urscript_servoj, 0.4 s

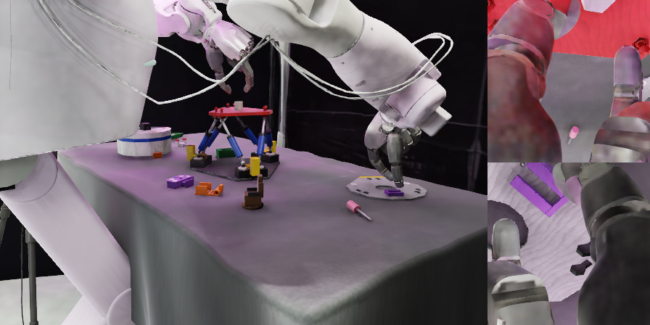R joints 76 -50 -6 48 -146 -31 37, 544 -391 39, 34 -22 -91, -59 -81 -3, 37, tips -53 -74 197, -49 -118 196, -27 -78 95, -8 -80 90, 11 -87 79. L joints 90 -39 1 111 -127 35 1, 426 4 210, 28 12 -95, 65 -76 10, 33, tips -51 74 194, -50 116 194, -30 81 94, -8 84 90, 10 90 79. Camera -225 -891 267, 58 78 -22, 80 -60 0
servoj([1.3319, -0.8747, -0.1046, 0.8409, -2.5416, -0.5355, 0.6488]) # right
rq_move(157) # right
set_thumb([-0.053, -0.074, 0.197]) # right
set_index([-0.049, -0.118, 0.196]) # right
set_middle([-0.027, -0.078, 0.095]) # right
set_ring([-0.008, -0.080, 0.090]) # right
set_little([0.011, -0.087, 0.079]) # right
servoj([1.5662, -0.6872, 0.0188, 1.9362, -2.2172, 0.6064, 0.0104]) # left
rq_move(167) # left
set_thumb([-0.051, 0.074, 0.194]) # left
set_index([-0.050, 0.116, 0.194]) # left
set_middle([-0.030, 0.081, 0.094]) # left
set_ring([-0.008, 0.084, 0.090]) # left
set_little([0.010, 0.090, 0.079]) # left

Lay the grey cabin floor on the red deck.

servoj([1.3955, -0.8363, -0.2838, 0.7972, -2.4422, -0.5850, 0.5986]) # right
rq_move(146) # right
rq_move(160) # left
